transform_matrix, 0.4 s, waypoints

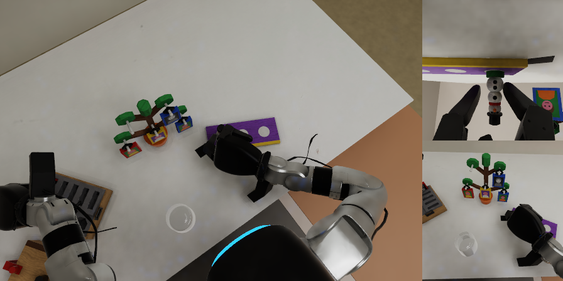R 324 -144 39, 78 -37 -51, 42 91 -1, 34, tips -4 76 146, 1 127 143, -47 55 75. L 434 307 71, 21 -27 -94, 76 65 -1, 11, tips 10 92 132, 11 122 131, 55 59 66. Camera 116 21 765, 28 -17 -95, -54 -84 -1
right matrix: -0.467 0.419 0.778 0.324 0.204 0.908 -0.367 -0.144 -0.860 -0.013 -0.509 0.039; gripper: 0.034; thumb: -0.004 0.076 0.146; index: 0.001 0.127 0.143; middle: -0.047 0.055 0.075
left matrix: -0.609 0.764 0.214 0.434 0.715 0.645 -0.268 0.307 -0.343 -0.010 -0.939 0.071; gripper: 0.011; thumb: 0.010 0.092 0.132; index: 0.011 0.122 0.131; middle: 0.055 0.059 0.066

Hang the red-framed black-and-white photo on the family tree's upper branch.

right matrix: -0.446 0.421 0.790 0.328 0.213 0.907 -0.362 -0.143 -0.869 0.007 -0.495 0.046; gripper: 0.062; thumb: -0.004 0.068 0.147; index: 0.000 0.133 0.144
left matrix: -0.608 0.764 0.214 0.434 0.716 0.645 -0.269 0.307 -0.343 -0.011 -0.939 0.071; gripper: 0.003
